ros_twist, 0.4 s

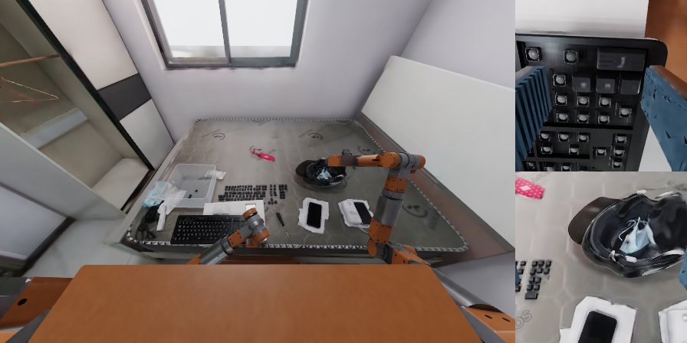R 586 -395 387, 72 0 -69, -1 -100 -2, 88. L 329 24 176, 20 1 -98, -98 -6 -20, 48. Base. Camera 59 -2 877, 69 0 -73, 0 -100 0

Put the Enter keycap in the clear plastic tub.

right_twist: {linear: {x: 0.000, y: 0.000, z: 0.000}, angular: {x: 0.00, y: 0.00, z: 0.00}}
right_gripper: {position: 0.088}
left_twist: {linear: {x: -0.041, y: -0.024, z: 0.003}, angular: {x: 0.03, y: 0.02, z: -0.12}}
left_gripper: {position: 0.048}
cmd_vel: {linear: {x: 0.000, y: 0.000}, angular: {z: 0.000}}
